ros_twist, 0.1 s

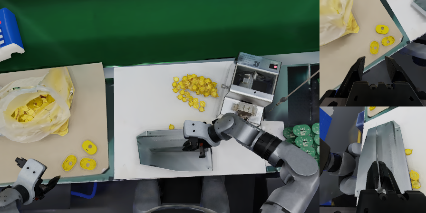R 193 -17 52, -31 71 -63, 92 5 -40, 3. L 118 375 93, 40 -23 -89, -49 -87 1, 45. Camera 160 10 851, 20 6 -98, 1 -100 -6

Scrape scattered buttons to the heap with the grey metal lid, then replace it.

right_twist: {linear: {x: 0.067, y: 0.023, z: 0.007}, angular: {x: 0.00, y: 0.05, z: -0.40}}
right_gripper: {position: 0.000}
left_twist: {linear: {x: 0.000, y: 0.000, z: 0.000}, angular: {x: 0.00, y: 0.00, z: 0.00}}
left_gripper: {position: 0.046}
